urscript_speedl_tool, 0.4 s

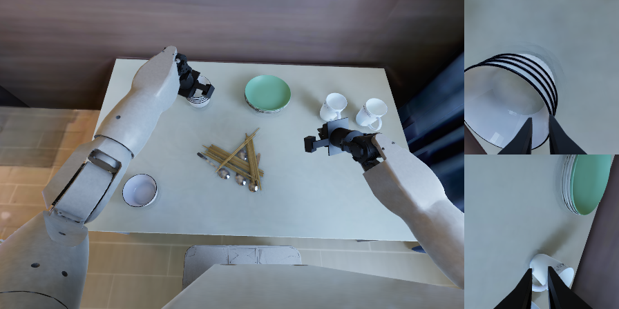R 302 659 364, -18 76 62, -20 -65 74, 14. L -145 725 567, 11 97 22, -42 25 -88, 15. Base. Head 0 67. Camera 841, 1 92 39, 100 -1 0

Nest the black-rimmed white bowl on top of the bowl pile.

speedl(in_tool([0.000, 0.000, 0.000, 0.00, 0.00, 0.00]), a=5) # right
rq_move(214) # right
speedl(in_tool([-0.036, 0.091, -0.177, 0.04, 0.01, -0.01]), a=5) # left
rq_move(210) # left
set_base([0.000, 0.000, 0.000])
set_head([0.00, 0.00])
